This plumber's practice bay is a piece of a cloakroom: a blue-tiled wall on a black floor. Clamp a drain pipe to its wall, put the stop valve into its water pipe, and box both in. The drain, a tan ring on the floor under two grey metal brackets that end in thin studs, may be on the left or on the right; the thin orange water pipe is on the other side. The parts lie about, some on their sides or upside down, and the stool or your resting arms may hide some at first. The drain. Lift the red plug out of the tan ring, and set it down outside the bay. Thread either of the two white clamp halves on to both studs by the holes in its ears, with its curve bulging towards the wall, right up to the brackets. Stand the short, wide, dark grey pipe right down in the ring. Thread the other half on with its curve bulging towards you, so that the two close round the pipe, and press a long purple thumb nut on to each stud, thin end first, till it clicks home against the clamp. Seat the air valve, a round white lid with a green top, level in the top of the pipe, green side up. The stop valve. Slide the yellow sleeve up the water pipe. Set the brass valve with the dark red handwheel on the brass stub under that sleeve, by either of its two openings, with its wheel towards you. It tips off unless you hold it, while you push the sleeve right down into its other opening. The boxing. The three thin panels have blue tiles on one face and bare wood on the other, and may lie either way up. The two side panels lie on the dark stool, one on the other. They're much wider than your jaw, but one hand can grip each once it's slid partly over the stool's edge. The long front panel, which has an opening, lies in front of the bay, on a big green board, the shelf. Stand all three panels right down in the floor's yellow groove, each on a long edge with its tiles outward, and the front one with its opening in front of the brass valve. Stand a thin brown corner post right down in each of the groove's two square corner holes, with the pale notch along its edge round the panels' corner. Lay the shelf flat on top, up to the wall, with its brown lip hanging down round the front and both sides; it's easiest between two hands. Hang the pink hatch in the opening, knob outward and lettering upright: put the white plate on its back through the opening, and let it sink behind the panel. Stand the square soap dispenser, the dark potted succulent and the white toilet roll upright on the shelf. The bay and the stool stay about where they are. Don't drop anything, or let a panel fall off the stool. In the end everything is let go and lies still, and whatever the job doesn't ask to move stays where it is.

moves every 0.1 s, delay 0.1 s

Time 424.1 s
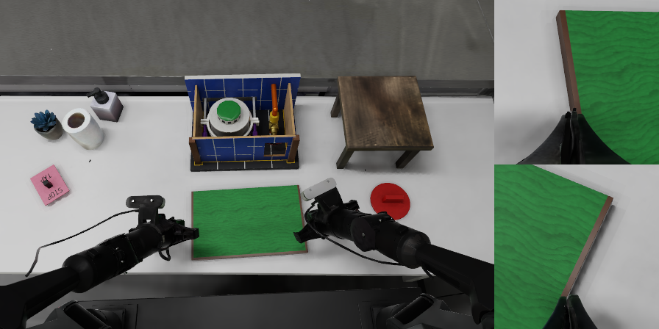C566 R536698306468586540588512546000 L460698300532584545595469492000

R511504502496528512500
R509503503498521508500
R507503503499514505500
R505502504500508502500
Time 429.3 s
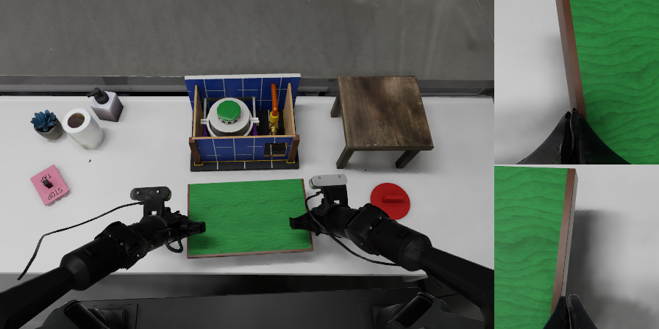C566 R536691305476588540597519517000 L463689300528587541596472493000

R485440522506500506500 L510445525504502497500
R485449532505500506500 L510454534504503496500
R485457538505500506500 L510463539504503496500
R485470531505499506500 L510476530503502496500
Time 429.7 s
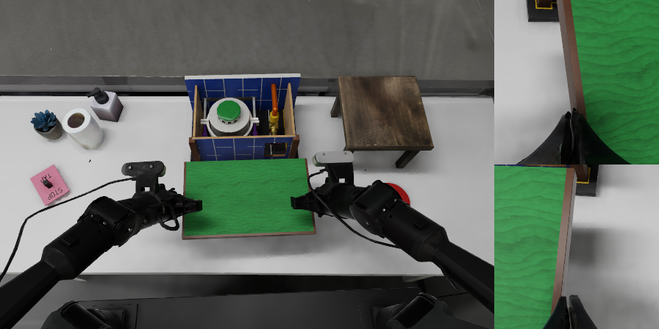C566 R535676312477587543597519515000 L462674308528586543596473492000

R485477533504499506500 L510483531502502496500
R485479537503499505500 L510485535501502496500
R485481531503499505500 L511486529501502496500
R485481533503499505500 L511487530501502496500
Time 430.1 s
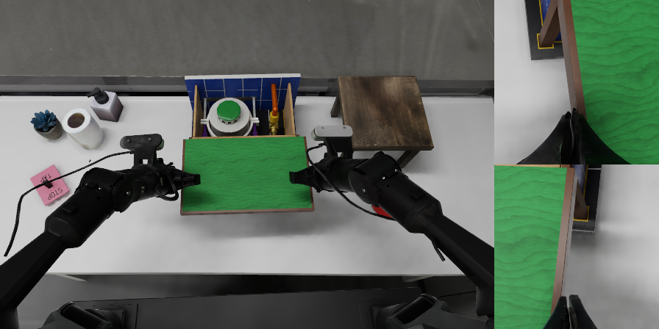C566 R534672323477587544597519515000 L462670320528585544596473491000

R485482536503499506500 L511487533501502496500
R485483529503499506500 L511488526501502496500
R486484531504499506500 L512490528501502495500
R486486535503499505500 L512492532501502495500
